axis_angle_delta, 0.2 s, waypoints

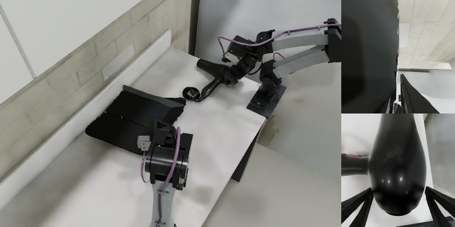R 153 -382 53, 36 -7 -93, -16 -99 1, 89. L 248 62 133, 85 -52 -5, 4 -3 100, 10. Camera -146 564 974, 35 -52 -78, -83 -56 0

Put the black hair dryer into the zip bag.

right position: 0.3 0.1 -1.0; rotation: 0.32 -0.93 -0.18 0.8; gripper: 8.9
left position: 0.0 0.0 0.0; gripper: 0.4
